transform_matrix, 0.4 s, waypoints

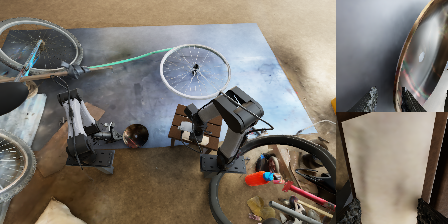R 158 -201 256, -3 -2 -100, 97 -26 -2, 53. L 214 272 26, 17 -72 -67, 17 -65 74, 26. Camera -185 -40 1179, 47 0 -88, 4 -100 2
right matrix: 0.257 0.966 -0.030 0.158 0.966 -0.258 -0.018 -0.201 -0.025 -0.024 -0.999 0.256; gripper: 0.053
left matrix: 0.970 0.172 0.172 0.214 0.243 -0.649 -0.721 0.272 -0.012 0.741 -0.671 0.026; gripper: 0.026

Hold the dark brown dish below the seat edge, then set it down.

right matrix: 0.258 0.966 -0.030 0.157 0.966 -0.258 -0.009 -0.200 -0.017 -0.027 -1.000 0.254; gripper: 0.048
left matrix: 0.971 0.164 0.173 0.219 0.238 -0.650 -0.721 0.259 -0.006 0.742 -0.671 0.026; gripper: 0.025
